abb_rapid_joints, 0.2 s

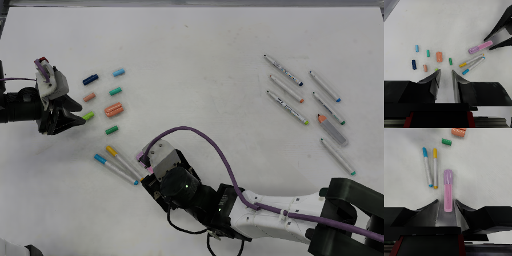R joints 65 105 46 21 15 10, 217 69 28, 56 57 -60, 72 -70 0, 40. L joints 15 100 62 -41 61 76, 349 262 104, 32 -81 -49, -93 -37 1, 33. Camera 4 1 802, 41 1 -91, 1 -100 -1
T_ROB_R: MoveAbsJ [64.6,105.0,45.6,20.6,15.4,9.9], vmax, fine, tool0;
T_ROB_R: g_MoveTo 39.8;
T_ROB_L: MoveAbsJ [14.8,100.1,62.3,-41.3,60.6,76.2], vmax, fine, tool0;
T_ROB_L: g_MoveTo 33.3;

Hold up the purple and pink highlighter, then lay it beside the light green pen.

T_ROB_R: MoveAbsJ [64.3,106.8,44.7,22.9,14.7,9.5], vmax, fine, tool0;
T_ROB_R: g_MoveTo 40.0;
T_ROB_L: g_MoveTo 33.8;
